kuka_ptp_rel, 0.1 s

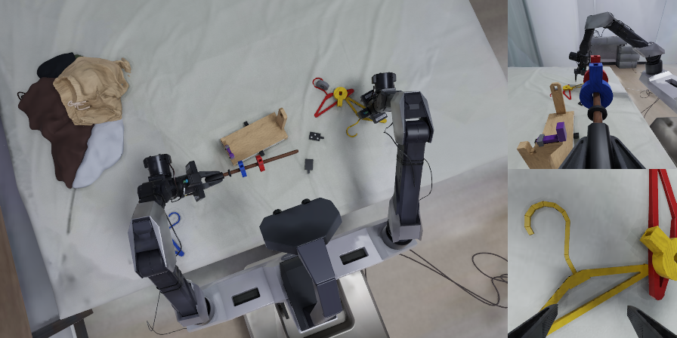R joints -18 129 -79 9 6 -116, 419 -467 49, 21 -6 -98, 96 18 20, 66. L joints -8 106 -70 26 -60 79, 336 143 260, -4 -88 -47, -100 4 1, 20. Camera 173 82 1302, 14 -5 -99, -34 -94 0

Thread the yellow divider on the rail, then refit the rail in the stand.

R: PTP_REL {A1 3.80, A2 -0.42, A3 -0.12, A4 -1.43, A5 -5.91, A6 -3.84}
R: GRIP(67.6)
L: GRIP(0.0)
